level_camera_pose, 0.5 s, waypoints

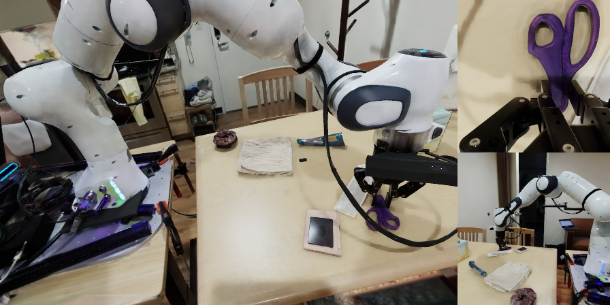R 304 457 401, 0 100 0, -92 0 40, 26. Camera 471, -9 53 84, 99 17 0
R576614350500600500408500540026

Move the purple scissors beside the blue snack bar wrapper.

R576599350499600500408499540000
